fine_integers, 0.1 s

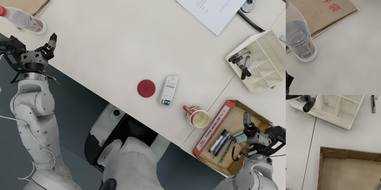R 462 -240 203, 83 14 -54, 17 -99 0, 120. L 234 609 208, 70 62 -35, 66 -75 0, 120. Camera 357 239 803, -13 -9 -99, 58 -82 0
46226,-23975,20274,-26844,-2251,-14573,12020,23411,60944,20778,-21459,-8067,-14883,12020

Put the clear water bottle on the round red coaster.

46226,-23975,20274,-26844,-2251,-14573,12020,21756,62911,19698,-20808,-8733,-14617,12020
